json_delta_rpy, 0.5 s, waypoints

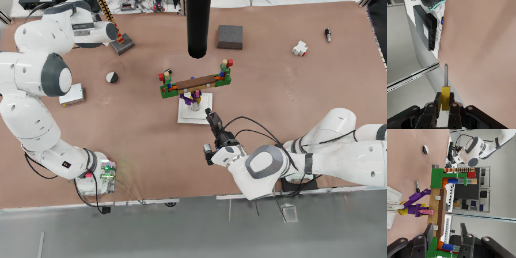R 115 -64 386, 90 36 -25, 21 14 97, 44. L 657 595 233, 42 78 -47, -53 -21 -82, 13. Camera -177 11 1164, 29 -1 -96, -6 -100 0

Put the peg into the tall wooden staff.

{"right": {"rotation": {"roll": -0.2, "pitch": 0.1, "yaw": -0.1}, "grip": 0.53}, "left": {"position": {"x": 26.3, "y": -85.3, "z": 79.2}, "rotation": {"roll": 11.6, "pitch": -27.3, "yaw": -28.7}, "grip": 0.00}}
